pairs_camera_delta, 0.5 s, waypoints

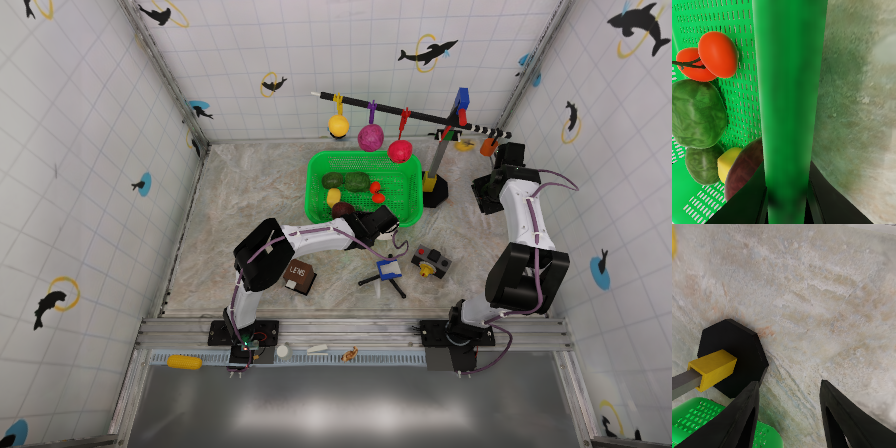R 426 -73 921, 15 10 98, 30 95 -14, 37. L 86 -4 1003, 7 -22 97, 1 98 22, 13. Camera 945, -4 -50 -87

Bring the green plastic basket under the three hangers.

R: position x=+0 y=+0 z=+0 rotation rx=+0.0 ry=+0.0 rz=-0.1 grip=-1 | L: position x=-4 y=+5 z=+3 rotation rx=-0.9 ry=-0.9 rz=+0.3 grip=-13
